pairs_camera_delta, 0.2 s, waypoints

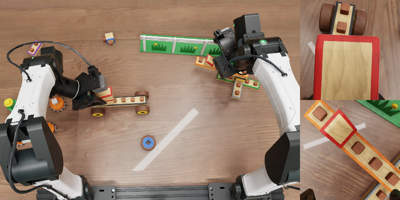R 243 -116 820, -5 -2 100, 90 -44 4, 58. L -155 -6 819, 69 23 69, 16 88 -45, 31. Camera 903, 0 -33 -94

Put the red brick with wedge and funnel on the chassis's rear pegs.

R: position x=+0 y=+0 z=+0 rotation rx=+0.0 ry=+0.0 rz=+0.1 grip=-1 | L: position x=-20 y=-14 z=+5 rotation rx=+9.1 ry=+1.2 rz=+4.8 grip=-31
